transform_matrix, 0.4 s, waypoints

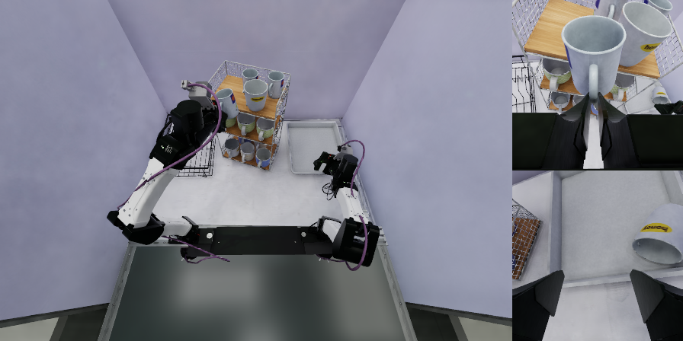R 323 -348 144, 91 2 -42, -9 -96 -25, 91. L 320 110 480, 93 -32 -17, -28 -93 22, 8. Camera -181 -1 956, 50 0 -87, -1 -100 -1
right matrix: 0.411 -0.094 0.907 0.323 -0.268 -0.963 0.022 -0.348 0.872 -0.252 -0.421 0.144; gripper: 0.091
left matrix: 0.227 -0.282 0.932 0.320 0.158 -0.934 -0.321 0.110 0.961 0.220 -0.167 0.480; gripper: 0.008

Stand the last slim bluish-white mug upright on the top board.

right matrix: 0.500 -0.256 0.828 0.331 -0.427 -0.904 -0.022 -0.386 0.754 -0.342 -0.561 0.135
left matrix: 0.101 -0.234 0.967 0.387 0.081 -0.967 -0.243 0.121 0.992 0.103 -0.079 0.508; gripper: 0.000
